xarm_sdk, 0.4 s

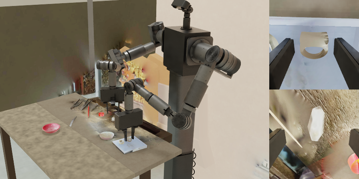R 461 -54 59, 0 0 -100, 97 -26 0, 60. L 457 242 21, 0 1 -100, -98 -20 0, 37. Camera 954 1673 859, -33 -88 -34, -94 35 0
right.set_servo_cartesian([461.2, -53.5, 58.7, 179.8, -0.1, 75.1])
right.set_gripper_position(641)
left.set_servo_cartesian([457.3, 241.6, 21.2, -179.9, 0.4, -78.7])
left.set_gripper_position(396)

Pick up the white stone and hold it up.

right.set_servo_cartesian([461.2, -54.6, 53.4, 179.7, -0.2, 74.7])
right.set_gripper_position(473)
left.set_servo_cartesian([457.1, 241.7, 26.4, -179.9, 0.4, -78.7])
left.set_gripper_position(367)
